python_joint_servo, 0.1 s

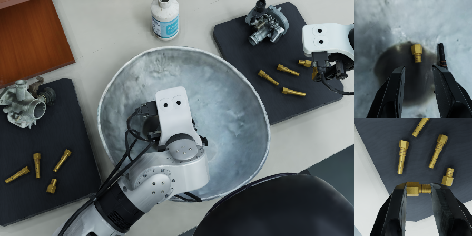R joints -76 -82 85 35 40 3 70, 298 -305 69, 15 31 -94, 92 -39 2, 24. L joints -59 18 -54 -7 -98 31 80, 315 -28 46, 66 -14 -74, -20 -98 0, 27. Camera 83 60 690, 34 -14 -93, -38 -93 0
right.servo_j([-1.330, -1.425, 1.480, 0.618, 0.706, 0.056, 1.223])
right.gripper.move(0.024)
left.servo_j([-1.025, 0.314, -0.950, -0.117, -1.711, 0.540, 1.404])
left.gripper.move(0.027)

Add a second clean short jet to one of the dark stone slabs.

right.servo_j([-1.316, -1.419, 1.483, 0.632, 0.715, 0.049, 1.226])
right.gripper.move(0.000)
left.servo_j([-1.019, 0.312, -0.949, -0.130, -1.691, 0.549, 1.411])
left.gripper.move(0.028)
